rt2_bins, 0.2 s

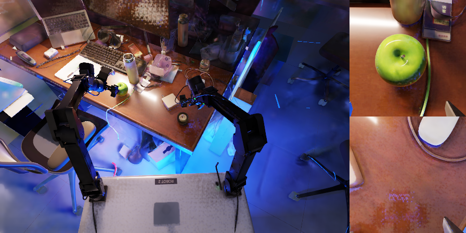R 423 -157 100, 56 5 -83, 14 -99 3, 86. L 511 283 114, 54 -30 -79, -48 -88 1, 87. Camera -177 -33 886, 54 -2 -84, -4 -100 0

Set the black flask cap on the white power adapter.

0 106 134 132 128 133 147 4 128 128 128 128 128 128 1
